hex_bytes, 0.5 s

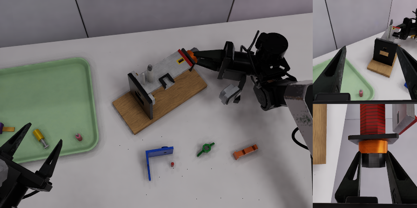R 102 814 443, -99 -1 15, 1 -100 1, 30. L -208 656 185, 46 0 89, 89 0 -46, 65. Camera 912, 0 93 36, 100 0 0

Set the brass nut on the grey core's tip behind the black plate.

80F8027F9800800800CC0800800800800800800486
